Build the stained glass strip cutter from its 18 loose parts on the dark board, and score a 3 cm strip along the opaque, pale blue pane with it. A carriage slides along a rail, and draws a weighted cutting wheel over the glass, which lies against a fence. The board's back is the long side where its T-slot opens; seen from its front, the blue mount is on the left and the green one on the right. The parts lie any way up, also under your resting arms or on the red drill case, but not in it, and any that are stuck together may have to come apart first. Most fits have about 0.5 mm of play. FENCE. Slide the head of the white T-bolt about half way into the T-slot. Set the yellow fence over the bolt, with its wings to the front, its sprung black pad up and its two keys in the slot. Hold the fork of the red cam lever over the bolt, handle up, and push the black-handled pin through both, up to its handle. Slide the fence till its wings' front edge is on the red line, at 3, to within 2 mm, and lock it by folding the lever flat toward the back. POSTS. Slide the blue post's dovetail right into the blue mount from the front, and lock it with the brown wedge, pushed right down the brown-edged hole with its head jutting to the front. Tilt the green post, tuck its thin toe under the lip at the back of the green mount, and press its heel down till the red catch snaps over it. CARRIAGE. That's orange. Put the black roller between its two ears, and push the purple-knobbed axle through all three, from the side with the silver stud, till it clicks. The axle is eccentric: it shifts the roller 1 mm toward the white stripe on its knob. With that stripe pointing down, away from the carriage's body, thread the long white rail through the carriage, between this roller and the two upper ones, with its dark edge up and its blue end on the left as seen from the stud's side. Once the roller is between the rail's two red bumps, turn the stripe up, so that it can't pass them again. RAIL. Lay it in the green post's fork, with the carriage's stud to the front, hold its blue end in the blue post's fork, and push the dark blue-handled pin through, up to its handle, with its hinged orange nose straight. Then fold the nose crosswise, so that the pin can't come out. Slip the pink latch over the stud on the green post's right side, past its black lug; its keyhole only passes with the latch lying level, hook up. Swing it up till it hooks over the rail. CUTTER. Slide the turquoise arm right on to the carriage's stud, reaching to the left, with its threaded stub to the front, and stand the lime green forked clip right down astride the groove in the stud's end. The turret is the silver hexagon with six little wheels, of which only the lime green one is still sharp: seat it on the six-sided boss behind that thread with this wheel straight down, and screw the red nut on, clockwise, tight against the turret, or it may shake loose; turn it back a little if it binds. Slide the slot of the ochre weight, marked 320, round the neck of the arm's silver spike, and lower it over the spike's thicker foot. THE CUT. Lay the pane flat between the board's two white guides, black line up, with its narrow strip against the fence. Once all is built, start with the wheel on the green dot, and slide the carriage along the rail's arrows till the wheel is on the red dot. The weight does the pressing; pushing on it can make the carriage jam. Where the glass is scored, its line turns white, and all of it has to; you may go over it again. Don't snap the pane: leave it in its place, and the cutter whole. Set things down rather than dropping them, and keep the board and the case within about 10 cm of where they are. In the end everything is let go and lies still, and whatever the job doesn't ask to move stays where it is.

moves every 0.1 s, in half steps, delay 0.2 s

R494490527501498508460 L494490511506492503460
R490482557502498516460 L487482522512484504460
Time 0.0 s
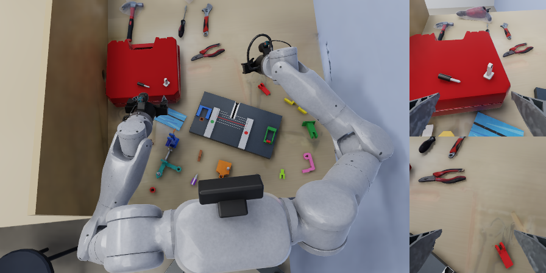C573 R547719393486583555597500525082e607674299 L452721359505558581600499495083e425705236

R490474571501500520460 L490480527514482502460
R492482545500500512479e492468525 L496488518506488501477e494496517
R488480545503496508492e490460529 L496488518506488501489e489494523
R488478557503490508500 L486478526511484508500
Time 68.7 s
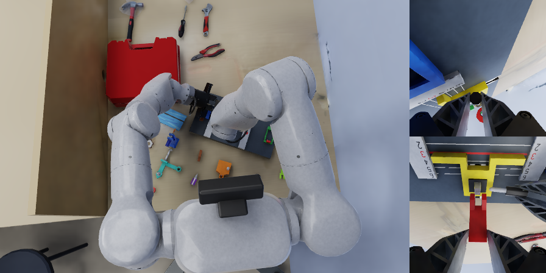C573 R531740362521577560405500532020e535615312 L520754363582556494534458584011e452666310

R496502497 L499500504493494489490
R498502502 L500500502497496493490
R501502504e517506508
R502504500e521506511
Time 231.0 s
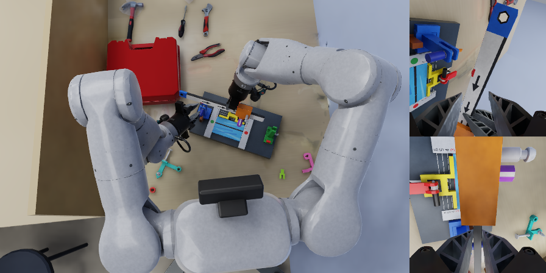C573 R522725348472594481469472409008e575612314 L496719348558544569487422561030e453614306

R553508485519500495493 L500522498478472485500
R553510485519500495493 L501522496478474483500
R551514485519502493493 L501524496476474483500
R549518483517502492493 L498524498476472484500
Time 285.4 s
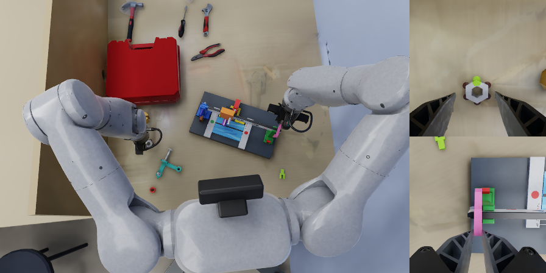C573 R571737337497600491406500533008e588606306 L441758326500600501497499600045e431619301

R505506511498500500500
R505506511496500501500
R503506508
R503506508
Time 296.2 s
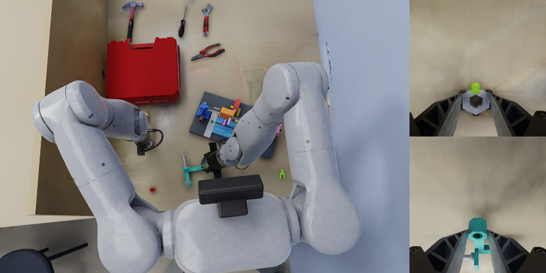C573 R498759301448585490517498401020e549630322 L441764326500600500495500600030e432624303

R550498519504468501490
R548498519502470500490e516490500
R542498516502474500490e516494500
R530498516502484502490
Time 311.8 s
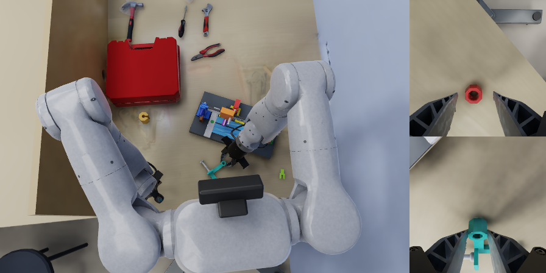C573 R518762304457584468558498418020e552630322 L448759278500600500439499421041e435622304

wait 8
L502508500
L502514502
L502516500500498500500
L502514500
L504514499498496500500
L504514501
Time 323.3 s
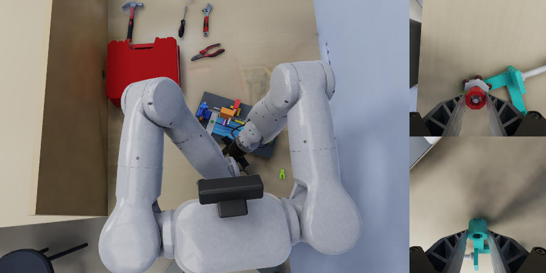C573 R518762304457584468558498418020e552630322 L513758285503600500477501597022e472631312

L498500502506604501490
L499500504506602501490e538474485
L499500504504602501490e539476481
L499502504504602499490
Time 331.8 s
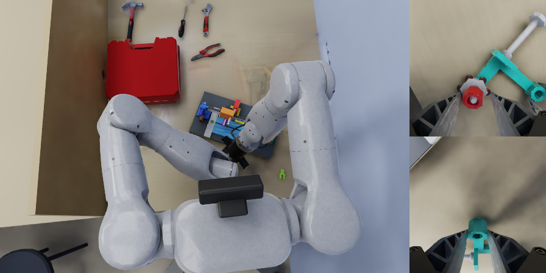C573 R518762304457584468558498418020e552630322 L515758286505600501516499599034e447657311

L479502503495360509500
L482502497493368507500
L495502493494388501500e488528486
L501502496494396499500e493520491
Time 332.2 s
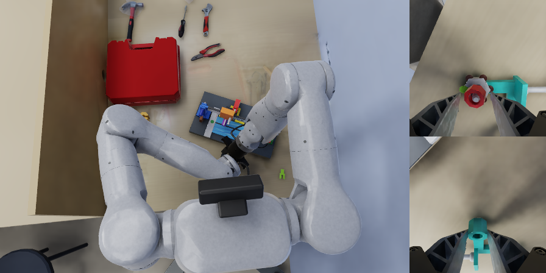C573 R518762304457584468558498418020e552630322 L514758286503600501433501574034e442666308

L498500502498398502500
L498500500496396501500
L501500494494396499500
L501502496496440499500e497510493
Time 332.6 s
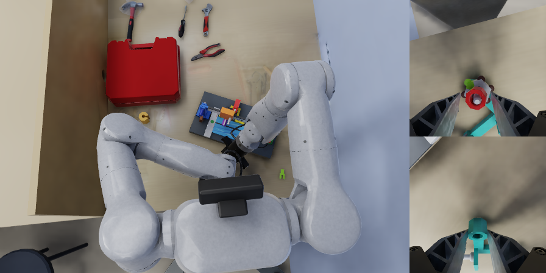C573 R518762304457584468558498418020e552630322 L514758286503600501400503504034e440672304

L501502494498486500500e503492507
L497500504
hold
hold
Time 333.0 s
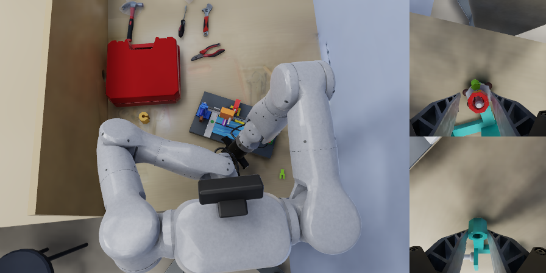C573 R518762304457584468558498418020e552630322 L514758286503600500405503468034e439676302

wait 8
L496498497499500504500
L494496497499500508500
L498498500499500504494
L499500504500500500494e512474516
L500500502500500500488e510474516
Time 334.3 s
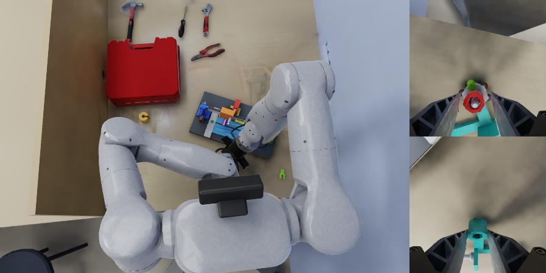C573 R518762304457584468558498418020e552630322 L513758285500600499405500469034e440675303

L497498508502500502488
L500500502500500500488
L500502502500500500488
L500500502500500500494
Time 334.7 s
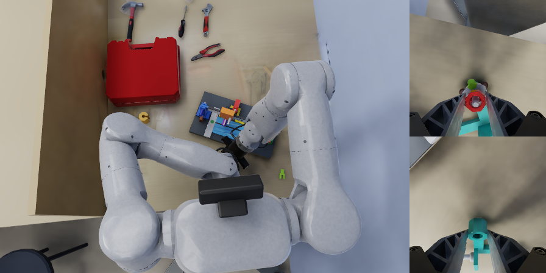C573 R518762304457584468558498418020e552630322 L513758285500600499405499469023e442672305

L500500502500500500494
L500500502500500500494
L500500500500500500504
hold
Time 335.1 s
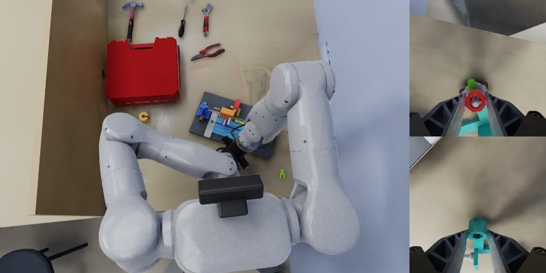C573 R518762304457584468558498418020e552630322 L513758285500600499405499469022e442672305

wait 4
L500502500500544500500
L500502500500588500500
L500502502502604500500
L500502502502604498500e535438527
L500502502502604498500e535436525
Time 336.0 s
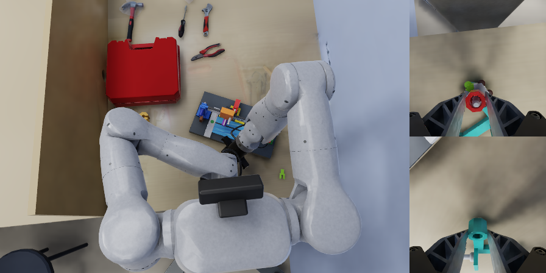C573 R518762304457584468558498418020e552630322 L513758285499600499400499510022e444667308

L500502502502604498500
L500502502500604500500
L500502500500604500500
L502502500502602500500
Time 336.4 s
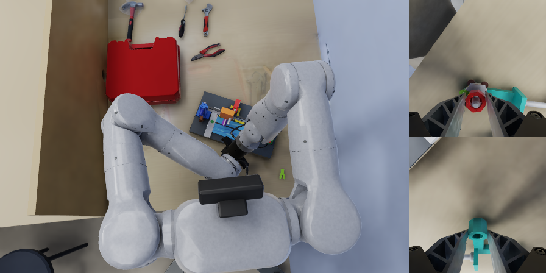C573 R518762304457584468558498418020e552630322 L513758285500600500436500577022e450656312

L502500500502602500500
L502500500500602498500e560430506
L502500500500602498500e587408502
L500500500502606500500
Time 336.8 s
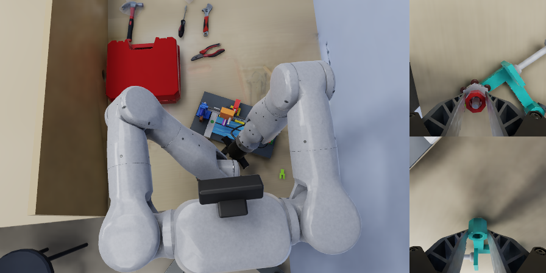C573 R518762304457584468558498418020e552630322 L512759285500600500507500600022e457647314

L502500500502606500500
L502500500500606500500
L502500500500606500500
L502500498502606500500e554470477
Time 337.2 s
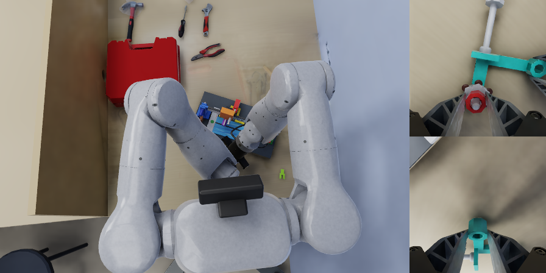C573 R518762304457584468558498418020e552630322 L512759285500600499575500567022e474630312

L502500498502604500500e537482483
L503500496500602498500
L502500498500604498500
L500500498500560500500e526490486
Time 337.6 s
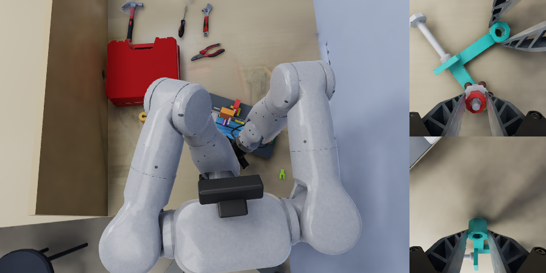C573 R518762304457584468558498418020e552630322 L512759286500600500600500495022e486623307

L500500498500514502500e498502502
hold
hold
hold
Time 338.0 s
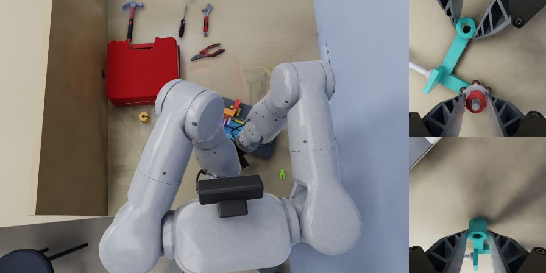C573 R517762304457584468558499418020e552630322 L512759286500600500592500460022e492621304

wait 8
L500500498500502500514
L500500498500502500514
L498500500500500500509
L496500501
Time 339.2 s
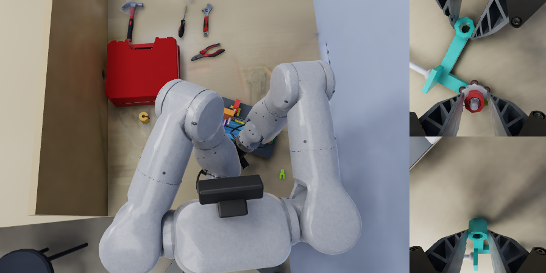C573 R517762304457584468558499418020e552630322 L513759285500600499592499460030e492621304

L496500501
L497500504
L497500504
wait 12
L500500500500460500500
L500500500500420500500
L503500492498406498500e406554547
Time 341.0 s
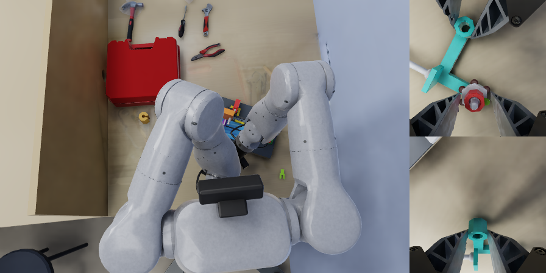C573 R517762304457584468558499418020e552630322 L512759286500600500594500466035e490622305

L506500489496406497500e395566546
L506502485494404497500
L508500487496404497500
L508500489498406498500
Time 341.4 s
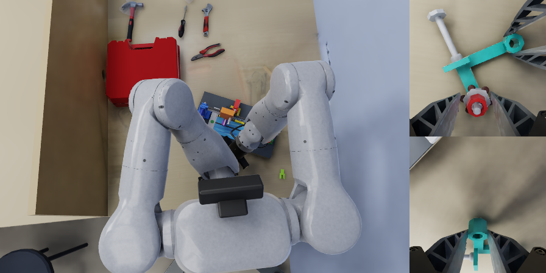C573 R517762304457584468558499418020e552630322 L512759287499600501595501532035e473631312

L508500489499406496500
L508500487497404495500
L506502485494404497500e449566487
L505500495498400500500
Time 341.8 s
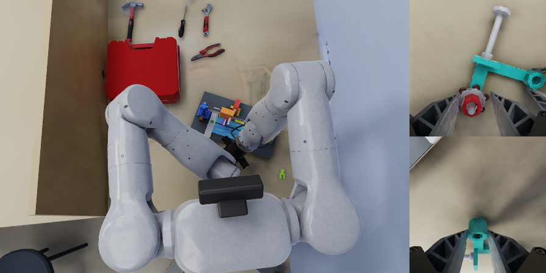C573 R517762304457584468558499418020e552630322 L512759286499600501552499585035e455649313

L500500498500392500500
L497500495498382502500
L493500495497378504500e500512498
L490500499499424504500e510494503
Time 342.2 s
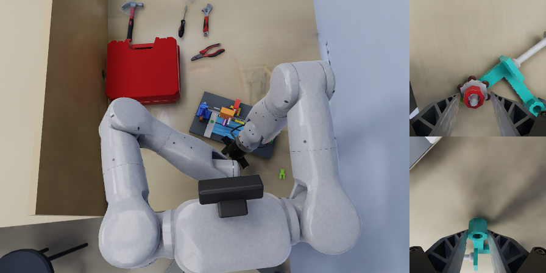C573 R517762304457584468558499418020e552630322 L514759286502600500493500600035e447660311

L493500505501480504500
hold
hold
hold
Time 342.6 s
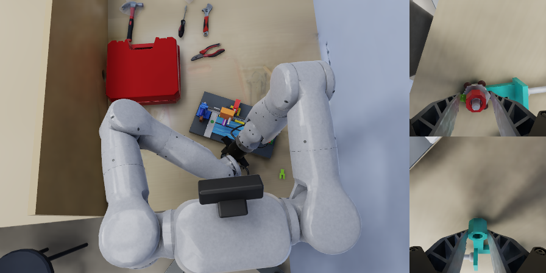C573 R517762304457584468558499418020e552630322 L513760285500600500451500587035e446661310

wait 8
L498498500
hold
L498498500502500500494
L500500500502500500494
L500500500500500500488
